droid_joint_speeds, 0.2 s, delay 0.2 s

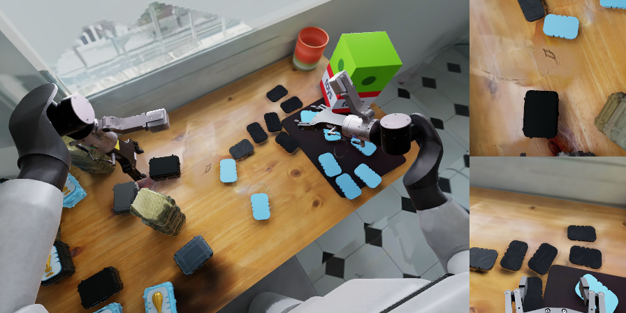R joints -11 31 17 -116 23 53 22, 465 -331 126, 79 22 -57, 25 -97 -2, 71. L joints -98 20 123 -45 -42 1 -73, 554 165 125, -6 -23 -97, -97 25 -1, 70. Camera 181 80 772, 37 -21 -90, -48 -88 1

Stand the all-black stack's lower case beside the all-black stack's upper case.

[0.00, 0.00, 0.00, 0.00, 0.00, 0.00, 0.00, 0.00, 0.07, -0.18, 0.13, 0.22, -0.12, -0.18, -0.01, 0.00]
